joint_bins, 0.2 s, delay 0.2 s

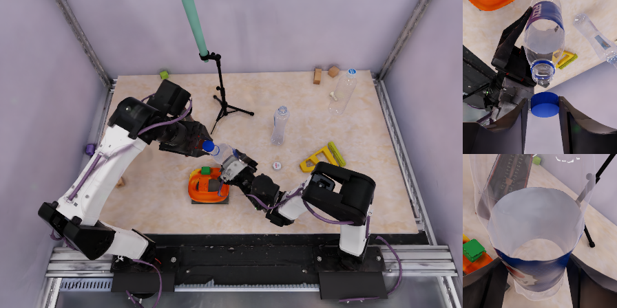R joints 62 108 34 75 27 -26, 290 44 131, 82 58 0, 52 -74 42, 58. L joints -32 81 97 -82 4 -106, 240 106 295, 31 -27 -91, 90 -24 37, 31. Camera -170 12 966, 49 3 -87, 0 -100 -3

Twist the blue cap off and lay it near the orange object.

112 132 137 116 112 150 51 128 135 139 126 127 174 0
